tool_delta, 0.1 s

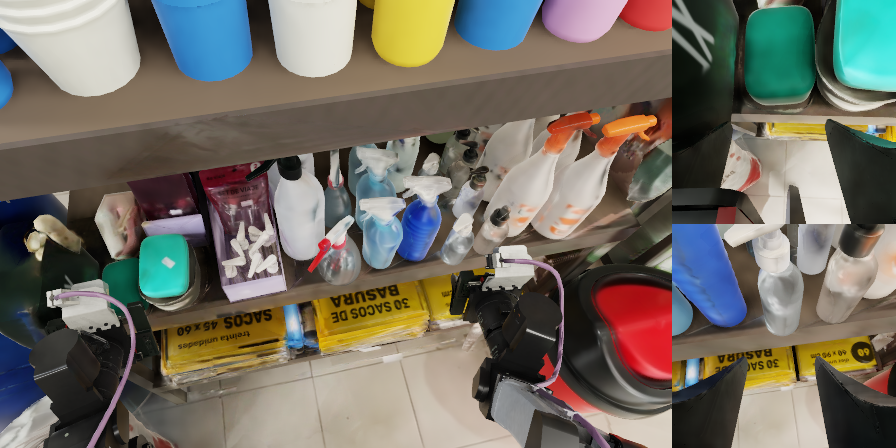R 251 739 312, -7 31 95, 100 1 7, 57. L -347 752 226, -25 47 85, 96 4 26, 81. Camera 816, 2 87 49, 100 -2 0

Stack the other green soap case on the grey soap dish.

R500500500500500500501 L482501524502495498499
